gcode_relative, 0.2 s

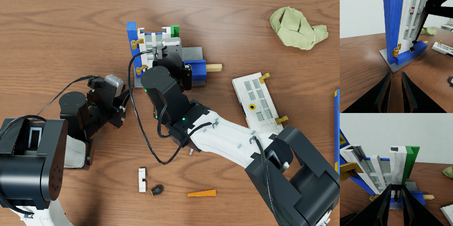R 451 44 162, 94 5 -34, 5 -100 1, 19. L 400 152 66, 76 -54 -36, -55 -83 9, 19. Camera 34 36 901, 34 0 -94, 0 -100 0

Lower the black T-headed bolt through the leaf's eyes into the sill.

T1 G91 G1 X0.1 Y0.0 Z-3.2 A0.0 B0.0 C0.0 S0.0
T2 G91 G1 X0.0 Y0.0 Z0.0 A0.0 B0.0 C0.0 S19.2
